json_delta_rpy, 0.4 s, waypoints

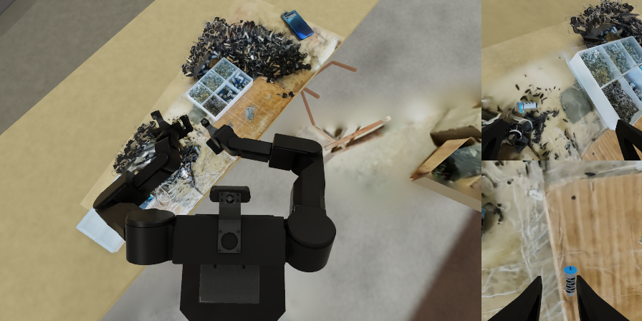R 395 67 28, 15 16 -98, 71 -71 -1, 31. L 449 232 120, 81 0 -59, 28 -88 39, 99. Camera -31 -21 1194, 29 0 -96, 2 -100 1

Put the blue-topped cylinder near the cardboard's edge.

{"right": {"position": {"x": 1.6, "y": -10.9, "z": -15.7}, "rotation": {"roll": -1.1, "pitch": 0.0, "yaw": -0.8}, "grip": 0.32}}
